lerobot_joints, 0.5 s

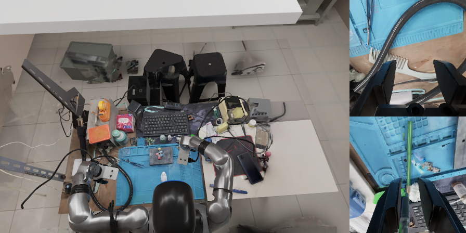R joints -92 -34 95 27 -10 -22 60, 317 -67 63, 9 -4 -100, 29 96 -1, 20. L joints -82 106 -94 11 -19 -26 -68, 198 314 122, -5 -16 -99, -98 21 1, 47. Camera 34 -2 1045, 44 -2 -90, -7 -100 -2
{"right_j1.pos": -92.3, "right_j2.pos": -33.6, "right_j3.pos": 95.2, "right_j4.pos": 26.6, "right_j5.pos": -9.7, "right_j6.pos": -22.4, "right_j7.pos": 59.8, "right_grip.pos": 25, "left_j1.pos": -82.1, "left_j2.pos": 105.5, "left_j3.pos": -93.8, "left_j4.pos": 10.7, "left_j5.pos": -18.6, "left_j6.pos": -25.6, "left_j7.pos": -68.2, "left_grip.pos": 58}

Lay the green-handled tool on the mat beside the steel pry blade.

{"right_j1.pos": -89.7, "right_j2.pos": -30.8, "right_j3.pos": 96.3, "right_j4.pos": 30.9, "right_j5.pos": -10.8, "right_j6.pos": -23.0, "right_j7.pos": 56.9, "right_grip.pos": 25, "left_j1.pos": -82.1, "left_j2.pos": 105.5, "left_j3.pos": -93.8, "left_j4.pos": 10.7, "left_j5.pos": -18.6, "left_j6.pos": -25.6, "left_j7.pos": -68.2, "left_grip.pos": 58}
